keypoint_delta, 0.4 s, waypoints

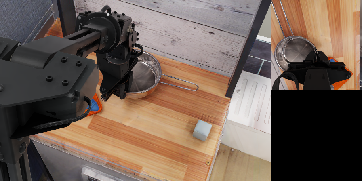R -27 560 354, -1 100 -3, -53 -3 -85, 7. Camera 601, 0 85 53, 100 0 0

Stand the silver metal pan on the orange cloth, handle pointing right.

R498496503498500499506501512
